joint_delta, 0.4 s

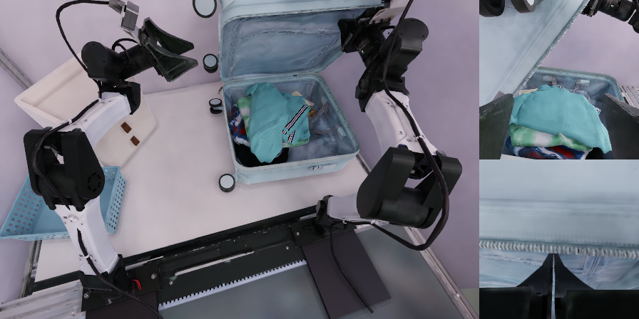R joints -28 72 62 28 -28 9, 403 -427 422, 96 1 27, 2 -100 -1, 0. L joints -18 122 102 62 65 -45, 433 -17 387, 0 -96 28, -99 3 10, 84. Camera -116 3 720, 51 -15 -85, -27 -96 0

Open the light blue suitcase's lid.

R558680790331557447500 L569210197197442690484
